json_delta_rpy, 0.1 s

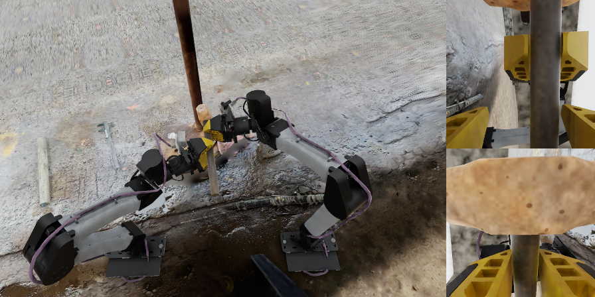R 284 37 308, -2 98 -18, 11 -18 -98, 23. L 225 30 287, 46 -89 5, -7 2 100, 70. Camera -190 -3 916, 56 -1 -83, -3 -100 -1

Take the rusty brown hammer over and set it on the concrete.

{"right": {"position": {"x": 0.0, "y": 0.0, "z": 0.4}, "grip": 0.00}, "left": {"position": {"x": 0.9, "y": -2.6, "z": 0.6}, "grip": 0.75}}
